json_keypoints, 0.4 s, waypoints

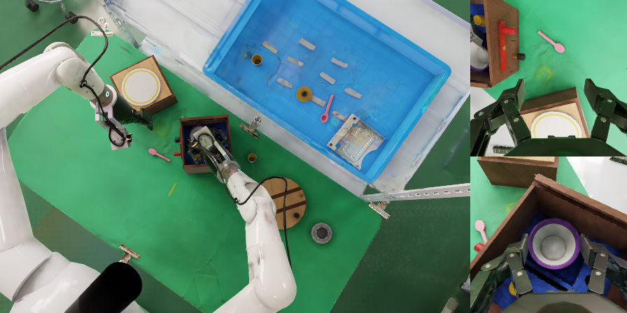R 503 132 102, 23 68 -69, 95 -31 1, 67. L 396 274 187, 0 -21 -98, -71 69 -15, 78. Camera 329 -141 1539, 13 10 -99, 60 -80 0
{"right": {"points": [475.7, 50.3, 185.6, 461.9, 145.8, 102.0, 544.7, 118.6, 102.7]}, "left": {"points": [396.2, 299.5, 304.6, 361.4, 307.5, 180.1, 430.5, 240.1, 194.7]}}

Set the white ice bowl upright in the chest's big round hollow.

{"right": {"points": [475.0, 50.6, 185.5, 467.2, 144.2, 102.1, 537.7, 121.1, 102.5]}, "left": {"points": [396.2, 299.4, 304.5, 361.3, 307.3, 180.0, 430.4, 239.8, 194.7]}}
